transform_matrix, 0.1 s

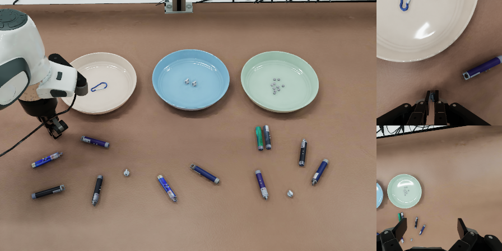R 630 -442 383, 9 0 -100, -15 -99 -1, 88. L 535 303 14, 0 0 -100, -71 -70 0, 11. Camera -8 -2 854, 55 -1 -83, -1 -100 1
right matrix: 0.985 -0.146 0.092 0.630 -0.147 -0.989 -0.004 -0.442 0.092 -0.009 -0.996 0.383; gripper: 0.088
left matrix: 0.704 -0.711 0.000 0.535 -0.711 -0.704 0.003 0.303 -0.002 -0.002 -1.000 0.014; gripper: 0.011

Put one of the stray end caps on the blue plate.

left matrix: 0.701 -0.713 0.000 0.535 -0.713 -0.701 0.001 0.303 -0.001 0.000 -1.000 0.014; gripper: 0.000
